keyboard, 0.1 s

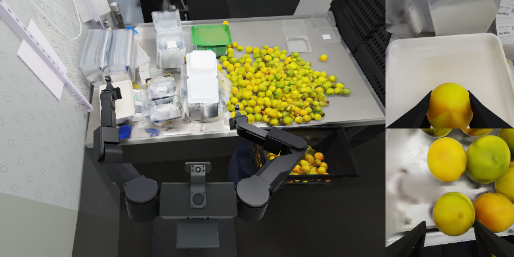R 287 1137 618, 11 93 35, 99 -14 5, 57. L -465 1043 788, -12 70 70, 99 0 17, 38. Camera 1403, 1 89 46, 100 -1 0

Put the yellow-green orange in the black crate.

R> d2 f7 w3 x1 L> a1 f8 x5
